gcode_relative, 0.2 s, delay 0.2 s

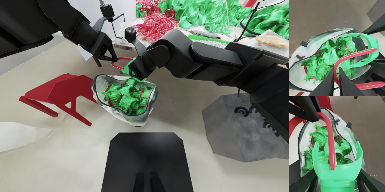R 489 55 51, 38 54 -75, 82 -57 0, 60. L 505 139 93, 29 -41 -86, -68 -72 11, 8. Base. Camera 222 24 290, 51 -1 -86, 0 -100 1

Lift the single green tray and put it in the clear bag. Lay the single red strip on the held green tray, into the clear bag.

T1 G91 G1 X-11.8 Y-3.8 Z-11.2 A-2.7 B2.4 C-0.2 S19.3
T2 G91 G1 X0.6 Y3.4 Z-32.1 A1.2 B0.2 C0.9 S0.0
